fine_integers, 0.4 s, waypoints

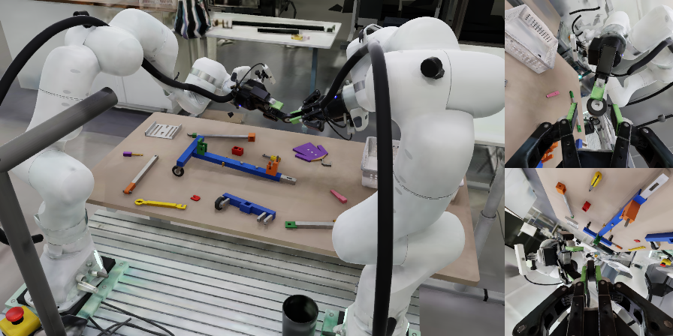R 446 -107 218, 8 88 -47, -83 -20 -52, 12. L 472 -61 216, -43 -90 -3, -51 21 83, 53. Camera -731 -326 829, 80 24 -55, 29 -96 0
44573,-10709,21794,-18288,10341,5195,1194,47162,-6130,21645,14001,-7878,1120,5317

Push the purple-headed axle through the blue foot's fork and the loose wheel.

40468,-14707,23232,-22001,6217,5146,17,47084,2789,19759,15811,-9349,678,5310
